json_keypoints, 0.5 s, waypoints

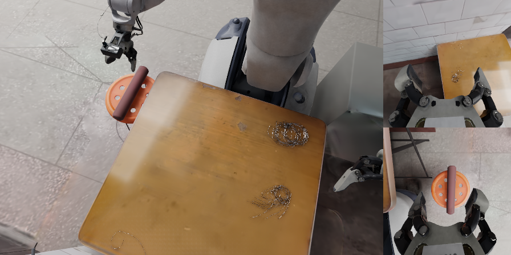R 223 -521 17, 60 0 -80, 1 -100 1, 99. L 561 238 359, 81 -13 -58, -16 -99 0, 126. Camera 698 -52 816, -37 -13 -92, -34 94 0
{"right": {"points": [151.8, -521.5, 113.4, 222.9, -462.1, 16.8, 223.8, -580.7, 17.4]}, "left": {"points": [464.4, 253.7, 428.4, 549.6, 166.2, 359.0, 572.9, 310.5, 359.6]}}

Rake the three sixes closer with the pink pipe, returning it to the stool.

{"right": {"points": [73.7, -534.4, 9.4, 144.0, -475.4, -87.7, 144.1, -593.0, -87.9]}}
